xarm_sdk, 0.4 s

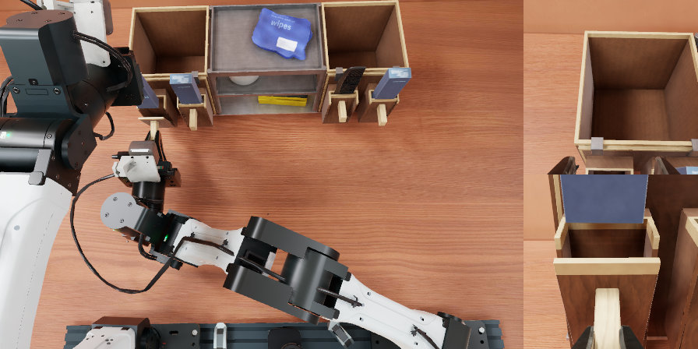R 367 237 111, 100 -1 -4, -1 -100 -1, 11. L 400 235 312, 81 -1 -58, 0 -100 2, 34. Camera 65 27 783, 32 1 -95, -1 -100 -2
right.set_servo_cartesian([366.6, 236.7, 111.1, -168.9, -87.5, -12.0])
right.set_gripper_position(101)
left.set_servo_cartesian([400.0, 235.2, 312.2, 178.2, -54.3, 1.7])
left.set_gripper_position(305)

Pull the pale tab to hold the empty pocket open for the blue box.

right.set_servo_cartesian([367.8, 236.5, 109.2, -186.1, -87.2, 5.9])
right.set_gripper_position(72)
left.set_servo_cartesian([401.0, 234.2, 311.1, 178.1, -54.0, 1.7])
left.set_gripper_position(0)
